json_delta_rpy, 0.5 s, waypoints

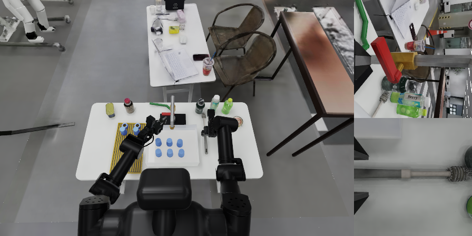R 542 -255 63, 21 1 -98, -1 -100 -1, 47. L 612 31 150, 75 -60 -26, -62 -78 1, 0. Camera -7 -29 1252, 49 -1 -87, -1 -100 1

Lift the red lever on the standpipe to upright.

{"right": {"position": {"x": 9.0, "y": 2.8, "z": 2.5}, "rotation": {"roll": -0.6, "pitch": 1.3, "yaw": 0.0}, "grip": 0.43}, "left": {"position": {"x": 1.3, "y": 2.8, "z": -0.2}, "rotation": {"roll": 0.8, "pitch": -0.3, "yaw": -0.2}}}
